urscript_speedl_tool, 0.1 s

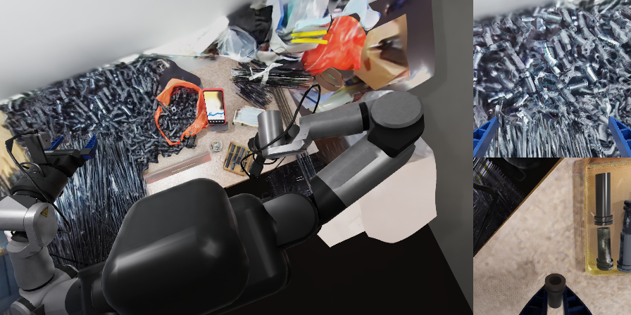R 97 817 149, 0 100 0, -91 0 41, 12. L -520 643 161, -5 59 81, 100 0 6, 102. Camera 875, -1 99 16, 100 1 0

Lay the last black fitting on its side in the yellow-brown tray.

speedl(in_tool([0.216, 0.165, 0.009, -0.02, 0.06, -0.14]), a=5) # right
rq_move(255) # right
speedl(in_tool([0.000, 0.000, 0.000, 0.00, 0.00, 0.00]), a=5) # left
rq_move(0) # left
